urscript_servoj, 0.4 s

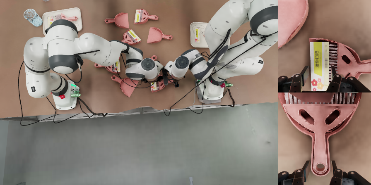R joints -20 10 94 -172 -43 162 26, 8 -265 18, 1 -9 -100, 100 3 1, 48. L joints -83 32 -7 -117 9 158 -95, 7 -109 28, 0 -16 -99, -1 -99 16, 51. Camera -315 8 1161, 22 -1 -98, -7 -100 -1
servoj([-0.3452, 0.1777, 1.6445, -3.0097, -0.7553, 2.8303, 0.4549]) # right
rq_move(117) # right
servoj([-1.4434, 0.5658, -0.1158, -2.0365, 0.1515, 2.7559, -1.6584]) # left
rq_move(109) # left

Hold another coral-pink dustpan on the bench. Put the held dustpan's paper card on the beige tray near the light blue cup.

servoj([-0.3513, 0.1781, 1.6473, -3.0097, -0.7551, 2.8303, 0.4549]) # right
rq_move(129) # right
servoj([-1.4454, 0.5798, -0.1122, -2.0376, 0.1566, 2.7688, -1.6657]) # left
